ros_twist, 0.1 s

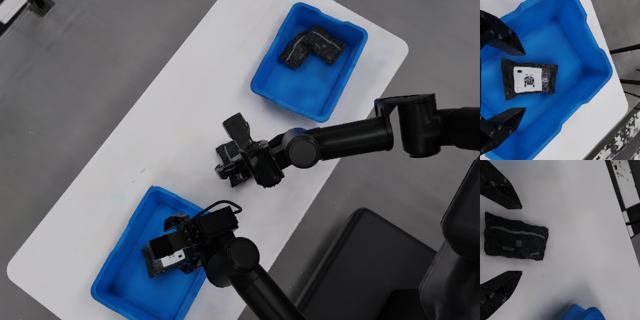R 518 -33 39, 42 -15 -90, -39 -92 -3, 104. L 508 262 68, 32 35 -88, 84 -53 9, 92. Camera 294 275 1298, 16 -23 -96, -83 -56 0

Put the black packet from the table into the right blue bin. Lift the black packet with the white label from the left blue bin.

right_twist: {linear: {x: 0.002, y: 0.003, z: -0.035}, angular: {x: 0.00, y: 0.00, z: 0.00}}
right_gripper: {position: 0.104}
left_twist: {linear: {x: 0.014, y: 0.026, z: -0.059}, angular: {x: 0.02, y: 0.19, z: -0.03}}
left_gripper: {position: 0.092}
